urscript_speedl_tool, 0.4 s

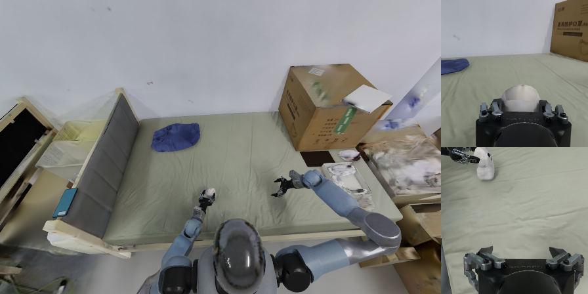R 322 1098 546, -54 82 22, 38 0 93, 102. L -95 1164 570, 29 26 92, 95 0 -30, 62. Camera 1261, -2 77 64, 100 2 0

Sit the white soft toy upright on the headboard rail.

speedl(in_tool([0.000, 0.000, 0.000, 0.00, 0.00, 0.00]), a=5) # right
rq_move(0) # right
speedl(in_tool([0.070, -0.012, -0.022, 0.00, 0.00, 0.00]), a=5) # left
rq_move(200) # left
